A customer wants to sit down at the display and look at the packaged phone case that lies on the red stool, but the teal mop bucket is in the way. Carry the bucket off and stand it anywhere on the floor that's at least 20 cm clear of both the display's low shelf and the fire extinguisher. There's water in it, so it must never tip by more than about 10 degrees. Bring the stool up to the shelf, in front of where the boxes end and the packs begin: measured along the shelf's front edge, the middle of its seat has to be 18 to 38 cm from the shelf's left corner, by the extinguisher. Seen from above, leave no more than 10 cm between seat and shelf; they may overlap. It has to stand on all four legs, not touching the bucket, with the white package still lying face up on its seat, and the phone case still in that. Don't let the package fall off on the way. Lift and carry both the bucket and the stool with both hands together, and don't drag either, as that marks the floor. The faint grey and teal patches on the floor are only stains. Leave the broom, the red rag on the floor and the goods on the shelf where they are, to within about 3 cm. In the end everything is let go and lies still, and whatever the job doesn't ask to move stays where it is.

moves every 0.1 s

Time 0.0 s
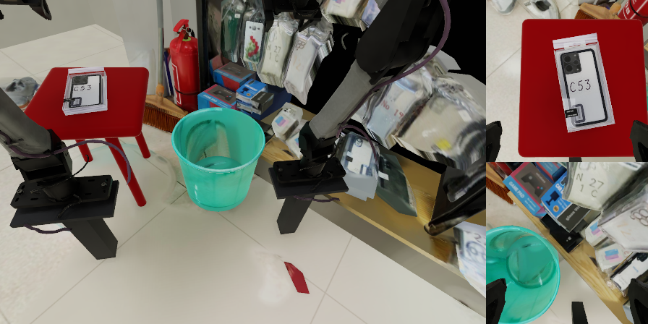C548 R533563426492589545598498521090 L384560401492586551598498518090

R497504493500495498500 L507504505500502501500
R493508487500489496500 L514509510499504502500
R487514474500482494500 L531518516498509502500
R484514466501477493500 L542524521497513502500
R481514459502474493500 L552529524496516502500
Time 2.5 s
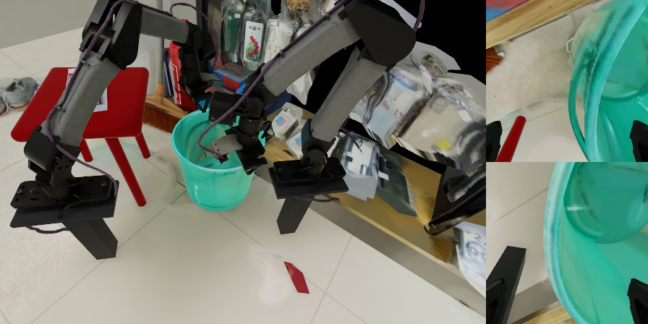C548 R512638372497599511457488590090 L472638439512599500553494415090

R499509496498492499500 L510510492495507499500
R498503497498495500500 L506503488495505499500
R501502497498497500500 L506502489495504499500
R503502497499498499500 L505502489495504499500
R504502497 L505502489495503499500
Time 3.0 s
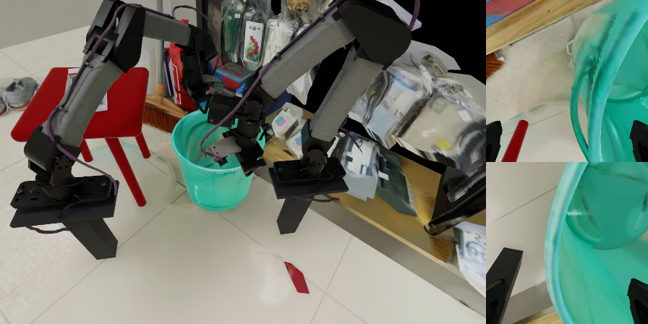C548 R510639372495599511454488588090 L473639439512599500551494414090

R505502497 L505502489495503499500
R505502497 L505502489495503499500
R505502497499499498500 L505502489495503499500
R504501497499498498500 L505502489495503499500
R504501497 L505502489495503499500
R504501497 L504502489495503499500
R504501497 L503502491496502500500
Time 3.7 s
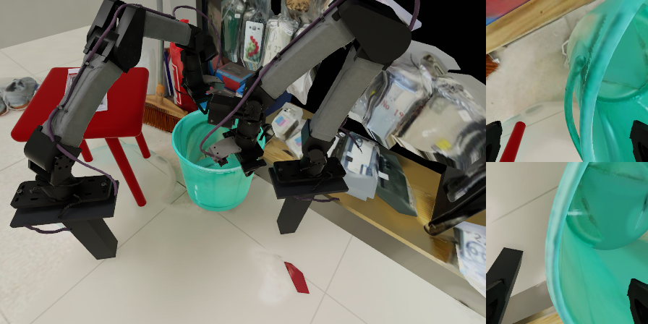C548 R511639372495599511454488588090 L474639437513599497549491413090

R504501497 L502502494497501500500
R504501497 L500503496
R504501498 L500503497
R503501498 L499503497
R503501499 L499503497
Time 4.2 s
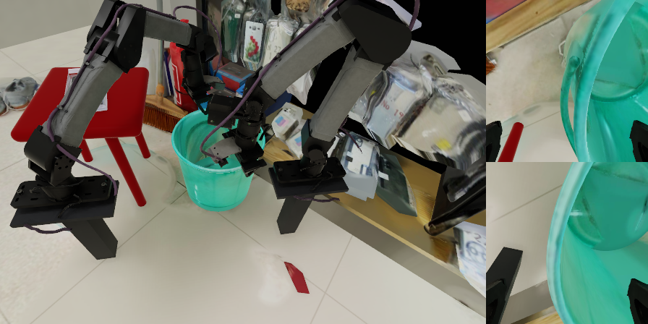C548 R511639371495599511452488587090 L474639437514599496548490413090

R503501499 L499503497
R503501499 L499503497
R503501499 L499503497
R503501499 L499503497
R503501499 L499503498
R503501499 L499503499
R502500500
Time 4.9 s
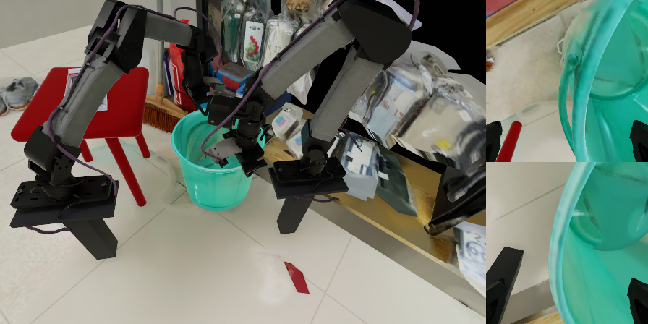C548 R511639371495599510452489587090 L474640436513599495548489413090

hold
hold
hold
R499512497500501501460 L505511495500500500460
R496523494500501502460 L509524490501500500460
R498527495500501501460 L508528489500500500460
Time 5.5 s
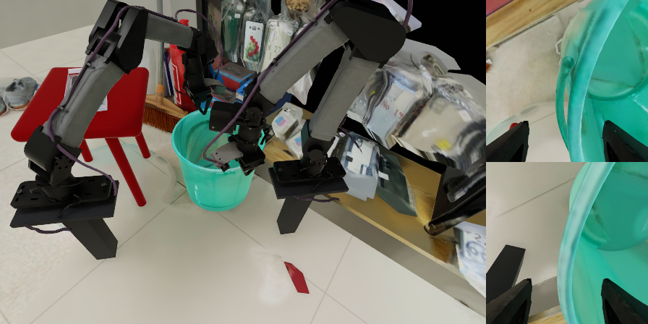C548 R513644370498600510450491586046 L475642434512599494547489412046

R496521498500502501460 L505529491500499500460
R491510501500503504460 L503518500501498499460
R493505499499502503478 L500511503502497499477
R500504496497503501494 L498508504502497500490
R500504497498505501495 L497508502501499499491
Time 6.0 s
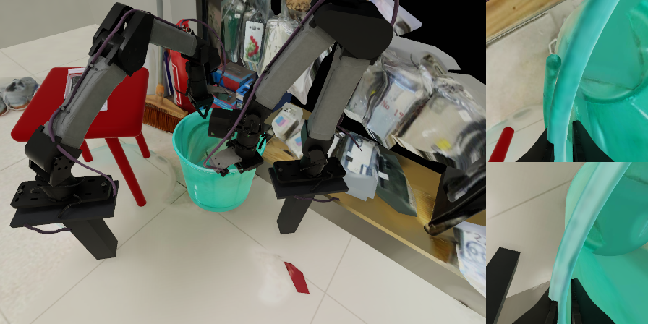C548 R511647371496599511449488585006 L477646432512599494547489413009

R501504497498505501495 L497508503501499499491
R501504497498505500495 L496508502
R501504497498505500495 L497508502
R501504497498505500495 L496509502
R501504497498505500495 L496509502
R501504497498505500495 L496509502
R501504497498504501495 L496509502
R501504497498504501495 L496508502
R501504497498504501495 L497508500
R510492496497505497495 L494494495498501501491
R518480495497505493495 L491480491496501503491
R508468496498504497495 L495465496499501501491
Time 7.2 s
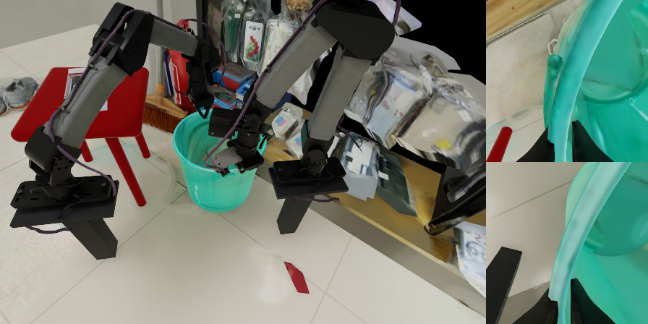C548 R512645369497600509448491585006 L478646431512599493548488413008

R498456498499504501495 L497451503501501499491
R496463503501505502495 L494452508
R496473507504504502495 L493457511504501498492
R497483509505503501495 L493465512505500498492
R497485509505503501495 L493467512505500498492
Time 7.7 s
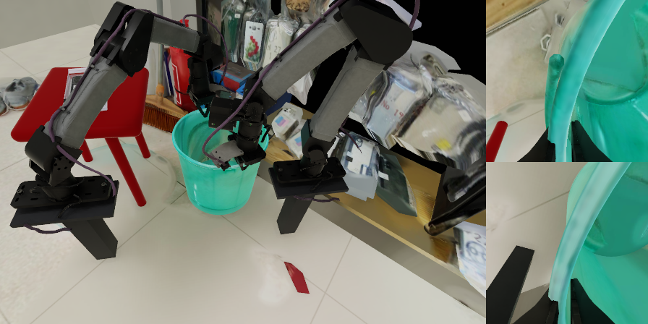C548 R512639367497600504450495586006 L479642429511599490548486414008

R497485509505503501495 L493467512505500498492
R497485508505503501495 L493467512505500498492
R497485508505503501495 L493467512505500498492
R497485509505503501495 L493467512505500498492
R496484504505506501495 L493455511507500497492
R496483499506508500495 L493443510508500496492
R490480490506509501495 L489443501509500495492
R485478483506509502495 L484442494510499495492
R480480476506508502495 L476447485510498495492
R479484472506509501495 L476453482510498495492
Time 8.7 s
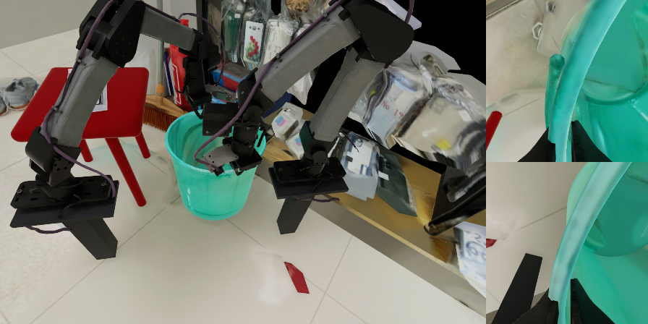C548 R507635358495600504451494587006 L475638421509599490548487413008

R485489481506509500495 L483458491510498493492
R489491481506510499495 L487462491510498493492
R492492479506509499495 L488465488510497493492
R489492473506509499495 L486467481509497493492
R490491468506509499495 L486468475508497494492
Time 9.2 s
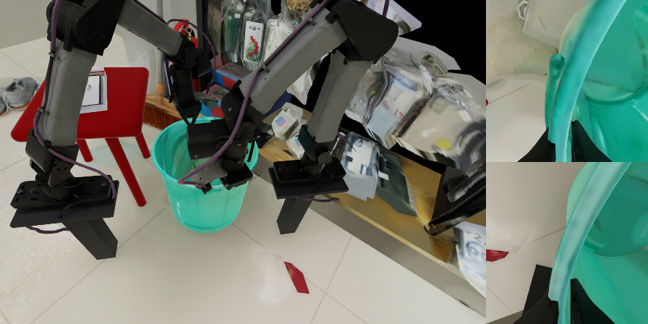C548 R502636345496600505450494586006 L468638408509599491548487413008

R492491467506510499495 L488469473507497495492
R496491467506510499495 L491470473507496495492
R502491468506509498495 L496471472507495495492
R506491468506509498495 L499472471506494495492
R508491468506509498495 L500473471506494495492
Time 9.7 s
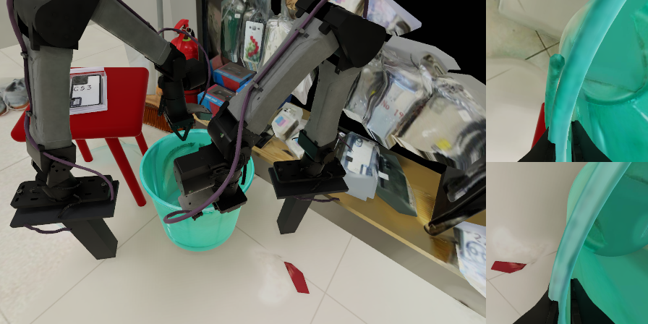C548 R499635328495600505450493586006 L465637391509599491548488413008

R510491466506509498495 L503475469506494495492
R511491465506508498495 L504476467505494495492
R512490466506508498495 L505477468505493495492
R513490466505507498495 L506478467504492496492
R514490465505506498495 L506479466504491496492
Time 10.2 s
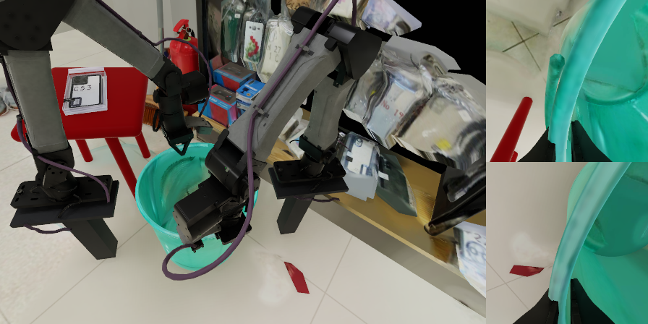C548 R501635312496600507450492586006 L468636374509599493549489413008

R514490466505506499495 L506480467503491496492
R515489466505504499495 L504481465503489496492
R516489466505503499495 L503482464503488496492
R516489468505502499495 L502482465503487496493
R516488468505502499495 L501483465503486496493
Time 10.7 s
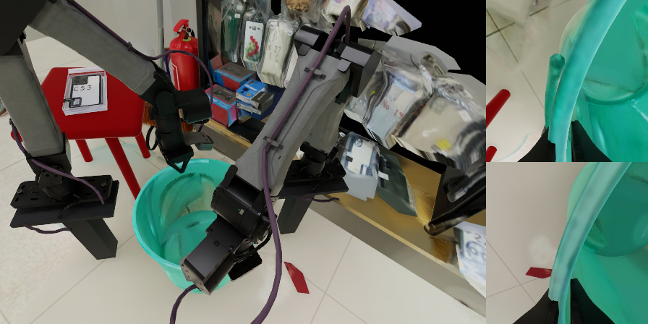C548 R505635296495600507447491584006 L470636357509599494552490415008

R517488468505501499495 L502483465503486496493
R517488470505501499495 L501484467503485496493
R517488470504500499495 L502485466502486496493
R518489470504499499495 L502487465502486495493
R517489471504499500495 L502487466502487495493
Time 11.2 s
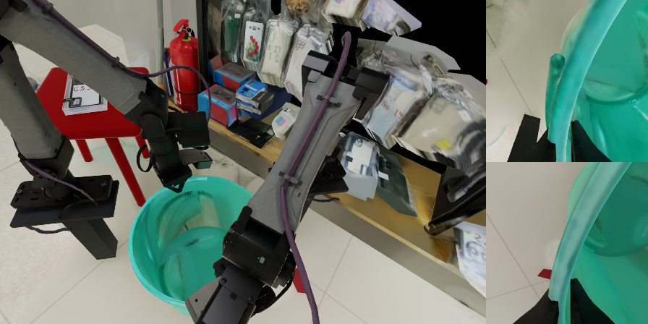C548 R510635281495600508442491581006 L470635340509600497557492418007

R518489469504499500495 L502488464502488495493
R518489469504499500495 L503489463501490495493
R516489476504500500495 L502489472501491495493
R515489478503501500495 L502489476501493495493
R515489478503501500495 L503490477501496495493
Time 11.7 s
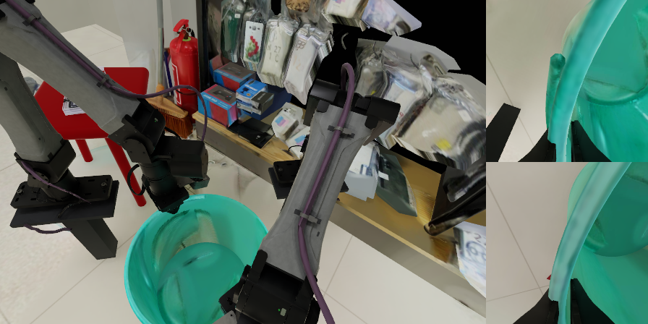C548 R513636270495600508437490577006 L470636326509600498562493422007

R513489476501501501495 L509489479501497493493
R511488474499502502495 L514488480500499491493
R510496481498502502495 L515497488500499491493
R510504486498503502495 L516504494500500491493
R509510489498503502495 L514510498500500492493
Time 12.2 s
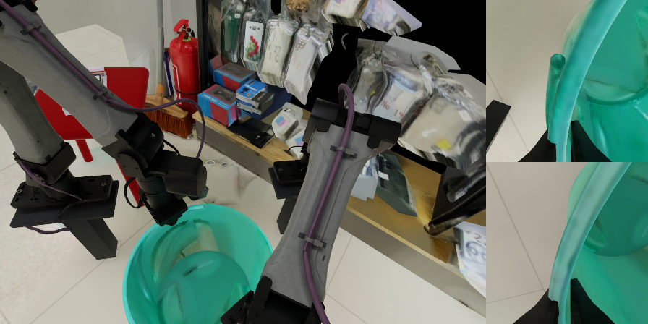C548 R515638265495600508436491576006 L471638320510600498563492423007

R507514490499503502495 L510512500500500492493
R504513491499503503495 L508509501501500493493
R505510493499503503495 L506504501501500494493
R506507494499503503495 L506500501500500495493
R506506495500503503495 L505499501500500495493
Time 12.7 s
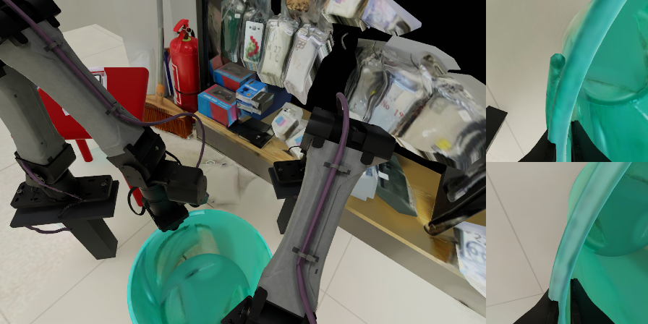C548 R515644265496600508436491576006 L471644320510599499563493423007

R507506495500503503495 L505498501500500495493
R507507496500503502495 L504498501501500495493
R507507497501503502495 L503498501500500496493
R508507497501503502495 L503498501500501496493
R508504496501504502495 L504496501500501496493
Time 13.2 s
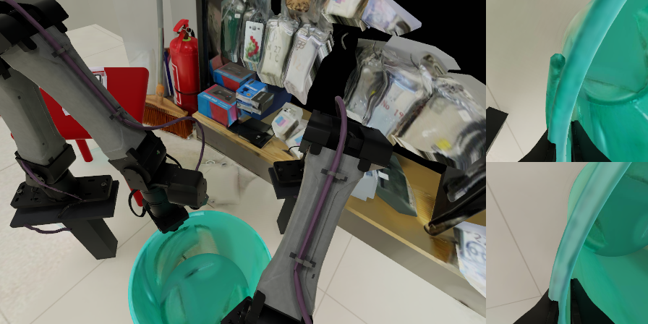C548 R515646265495599509435490576006 L471646321510600499563493423007

R508503495500504502495 L504495500500501496493
R508502495500504502495 L504495500500501496493
R508502495500504502495 L504495500500501496493
R508502495500504502495 L504495500500501496493
R508503495500504502495 L504495500500501496493
R508502495500504502495 L503495500500501496493
R508502495500504502495 L502495501500501496493
R508503495500504502540 L502495501500501496540
R509502495500504502540 L503495500500501497540
R508502496500503502540 L504495500500500497540
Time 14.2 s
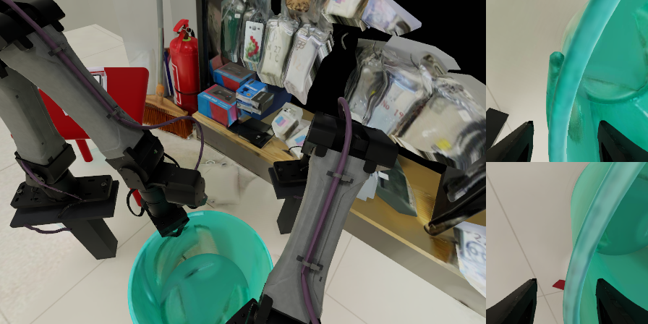C548 R517646264495599509436490576047 L470646320511599499562493422048

R501503499500503501540 L504496501500499497540
R498503500500503501539 L504496501500499497538
R497502500500503501520 L504496501500498497519
R497502500500503501500 L504496501501498498500
R497502500500503501500 L504496502501498498500
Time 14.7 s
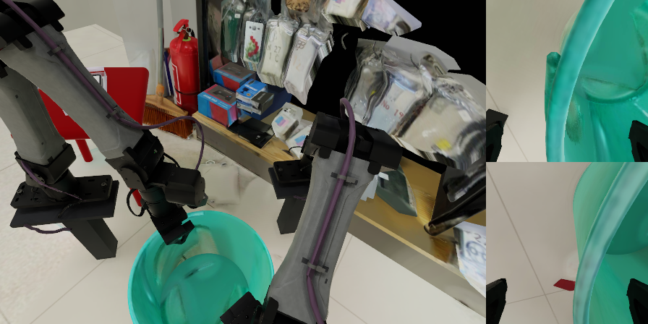C548 R518646264495599509435490576089 L470645320511599498561492421088

R497502500500503501500 L504496502501498498500
R497503500501503501500 L504496501501498498500
R499494504503503501500 L494487503502498502500
R502485507505502500500 L484478505502498506500
R502472505504500500500 L481462505502500507500
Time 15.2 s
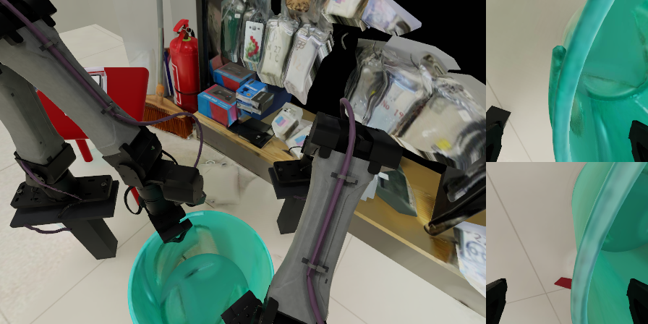C548 R518646265496599511437489577089 L468643321509600499561493421088

R501459499502498500500 L481450504501502507500
R491446498497494502500 L495441514498500506500
R483435500493491503500 L504437526495497507500
R472431514491489504500 L509439547493492507500
R460430527489488504500 L508441559491490507500
